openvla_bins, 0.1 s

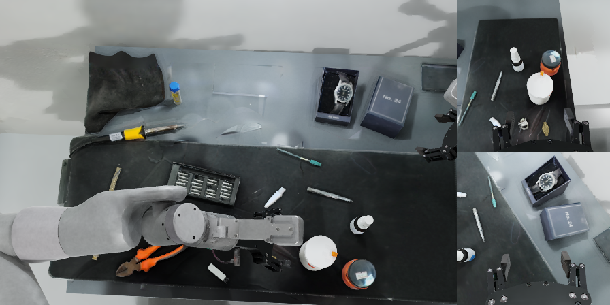R 390 -34 1051, -49 -10 87, 54 -81 22, 71. L 96 158 994, 71 19 67, -2 97 -25, 71. Camera 1208, 0 -26 -97

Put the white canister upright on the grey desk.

129 129 128 127 129 127 255 129 128 128 129 127 128 255
